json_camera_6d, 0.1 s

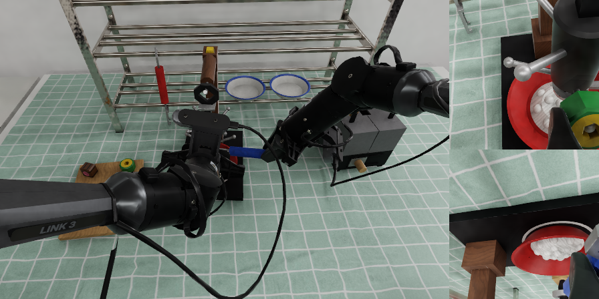R 91 6 573, -52 48 70, -25 70 -66, 20. L -34 10 548, 2 -20 98, 98 19 2, 32. Camera 528, -1 -69 -72
{"right": {"position": [0.091, 0.006, 0.573], "rotation": [0.815, 0.524, 0.248, -0.250, 0.704, -0.665], "gripper": 0.020}, "left": {"position": [-0.034, 0.010, 0.548], "rotation": [0.186, -0.963, -0.195, 0.982, 0.185, 0.021], "gripper": 0.032}}

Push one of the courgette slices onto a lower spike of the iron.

{"right": {"position": [0.091, 0.007, 0.573], "rotation": [0.817, 0.521, 0.249, -0.243, 0.701, -0.670], "gripper": 0.000}, "left": {"position": [-0.035, 0.010, 0.550], "rotation": [0.187, -0.961, -0.202, 0.982, 0.188, 0.018], "gripper": 0.026}}
